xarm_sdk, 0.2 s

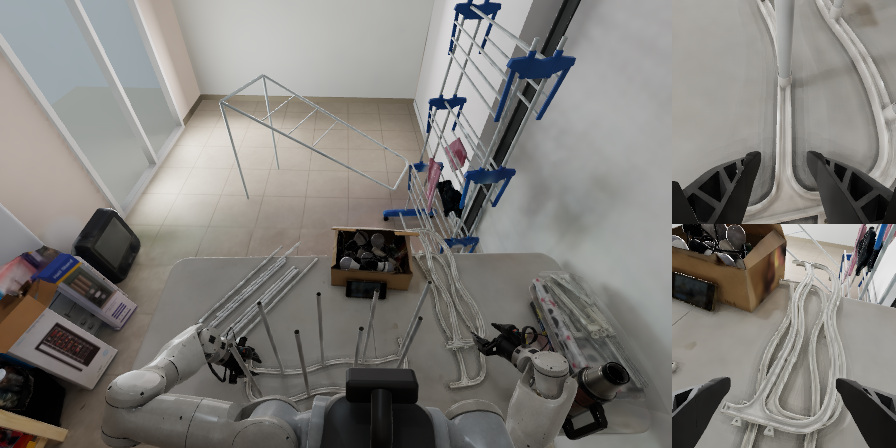R 356 -410 183, 76 29 -59, 37 -93 3, 82. L 266 358 40, -1 -53 -85, -100 3 0, 37. Camera -107 80 1196, 68 1 -74, 3 -100 1
right.set_servo_cartesian([356.2, -410.4, 182.7, 177.4, -54.1, 24.0])
right.set_gripper_position(850)
left.set_servo_cartesian([266.1, 358.3, 40.5, -179.7, -32.1, -91.9])
left.set_gripper_position(380)

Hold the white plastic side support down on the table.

left.set_servo_cartesian([266.5, 354.7, 34.4, -179.8, -32.3, -92.0])
left.set_gripper_position(369)
